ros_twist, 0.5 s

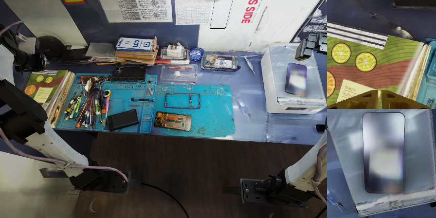R 398 -419 223, 17 -4 -98, -26 -97 -1, 94. L 420 604 163, 40 24 -88, 20 -96 -18, 1. Camera -4 3 739, 39 11 -91, 7 -99 -9

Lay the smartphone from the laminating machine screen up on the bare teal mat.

right_twist: {linear: {x: -0.002, y: -0.001, z: -0.005}, angular: {x: 0.01, y: 0.02, z: 0.00}}
right_gripper: {position: 0.094}
left_twist: {linear: {x: 0.021, y: 0.037, z: -0.022}, angular: {x: 0.03, y: 0.00, z: 0.03}}
left_gripper: {position: 0.000}
